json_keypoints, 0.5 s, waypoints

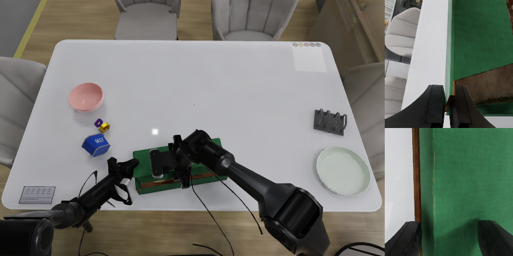R 297 38 116, 11 28 -95, 97 17 17, 47. L 313 168 99, 74 -58 -33, -45 -7 -89, 2. Camera -3 -5 896, 49 -1 -87, -1 -100 1
{"right": {"points": [283.7, 5.1, 230.1, 264.8, 32.5, 110.0, 330.1, 44.1, 121.2]}, "left": {"points": [223.6, 237.9, 138.5, 307.6, 167.1, 88.9, 317.8, 168.7, 108.9]}}

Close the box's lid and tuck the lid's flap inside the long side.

{"right": {"points": [286.3, 4.6, 228.3, 268.7, 31.6, 108.0, 333.1, 42.5, 119.3]}, "left": {"points": [223.3, 237.4, 139.2, 303.3, 165.1, 83.5, 319.5, 167.3, 115.3]}}
